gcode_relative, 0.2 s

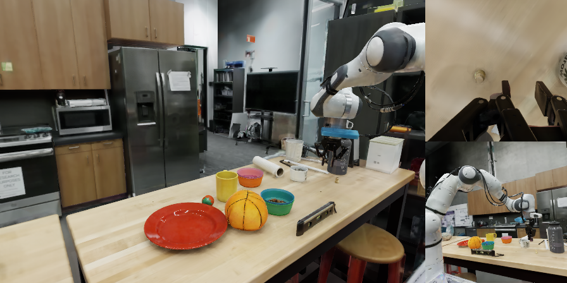R 517 -400 91, 3 7 -100, 81 58 7, 34. Camera -27 660 459, 77 -59 -24, -60 -80 0

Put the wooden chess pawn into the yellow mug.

G91 G1 X-13.2 Y-17.6 Z-5.7 A-0.7 B0.7 C-2.1 S33.6
